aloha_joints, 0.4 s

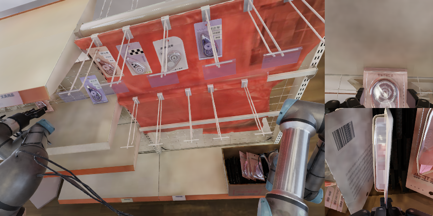R joints 64 0 116 -235 -81 -16, 495 -352 192, 50 -8 -87, 13 99 -1, 3. L joints 135 -58 86 -169 -127 25, 590 844 852, 87 1 -50, -2 100 -1, 69. Camera -1 -4 1478, 59 21 -78, 1 -97 -26
[2.353, -1.008, 1.493, -2.948, -2.219, 0.442, 0.79, 1.118, 0.004, 2.023, -4.105, -1.421, -0.287, 0.03]

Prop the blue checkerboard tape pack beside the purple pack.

[2.370, -1.046, 1.506, -2.921, -2.232, 0.457, 0.80, 1.118, -0.024, 2.057, -4.111, -1.420, -0.287, 0.00]
